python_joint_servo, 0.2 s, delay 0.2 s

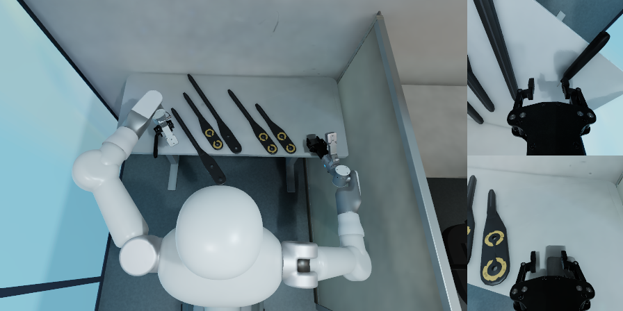R joints 9 55 -13 -81 49 17 18, 568 -410 51, 86 27 -43, 30 -96 0, 43. L joints -107 31 130 -58 -10 -35 -65, 554 312 92, 8 4 -100, -58 82 -1, 46. Camera -4 -19 1202, 38 0 -93, 5 -100 2
right.servo_j([0.154, 0.958, -0.221, -1.412, 0.850, 0.302, 0.310])
right.gripper.move(0.043)
left.servo_j([-1.864, 0.547, 2.267, -1.007, -0.171, -0.609, -1.142])
left.gripper.move(0.046)

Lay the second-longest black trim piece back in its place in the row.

right.servo_j([0.108, 0.871, -0.285, -1.686, 0.826, 0.417, 0.105])
right.gripper.move(0.042)
